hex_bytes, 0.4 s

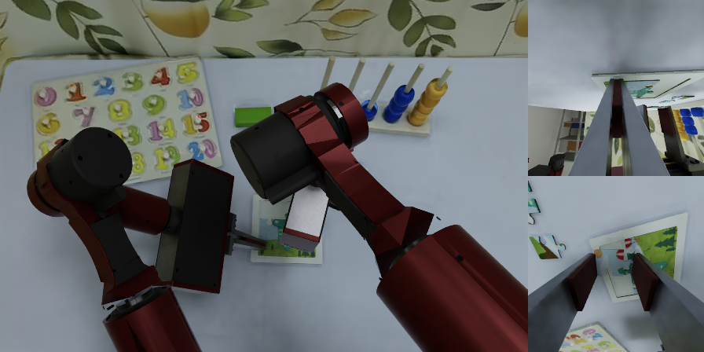R 76 620 185, 1 100 2, -27 2 -96, 36. L 3 634 129, 71 70 -6, 9 -1 100, 0. Camera 655, 2 94 35, 100 -3 0

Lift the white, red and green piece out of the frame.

9476A98288157F87CAAB2800800800800800800FFF
